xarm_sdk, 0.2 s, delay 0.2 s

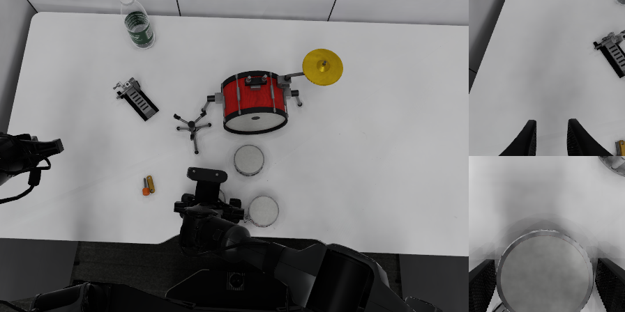R 218 72 20, 33 -3 -94, -5 -100 2, 75. L 264 386 256, 51 16 -85, 29 -96 -1, 22. Camera 100 16 864, 27 2 -96, 6 -100 0
right.set_servo_cartesian([218.3, 72.3, 20.2, 179.0, -19.3, -2.3])
right.set_gripper_position(644)
left.set_servo_cartesian([263.8, 386.2, 256.4, -179.4, -32.1, 16.6])
left.set_gripper_position(186)

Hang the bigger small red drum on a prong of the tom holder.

right.set_servo_cartesian([221.8, 71.8, 18.5, 179.4, -19.7, -2.0])
right.set_gripper_position(651)
left.set_servo_cartesian([263.7, 385.9, 256.5, -179.4, -32.1, 16.7])
left.set_gripper_position(191)
